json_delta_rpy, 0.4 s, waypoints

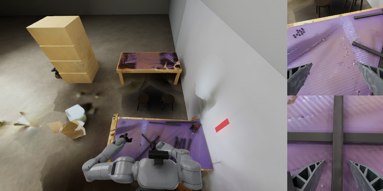R 315 -32 29, 24 25 -94, 72 -69 0, 42. L 354 287 230, 54 -17 -83, -28 -96 2, 83. Camera -58 67 1539, 63 4 -78, 5 -100 -1

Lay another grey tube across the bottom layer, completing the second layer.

{"right": {"position": {"x": -4.5, "y": -13.0, "z": 43.2}, "rotation": {"roll": -0.5, "pitch": 0.2, "yaw": -1.4}, "grip": 0.51}}
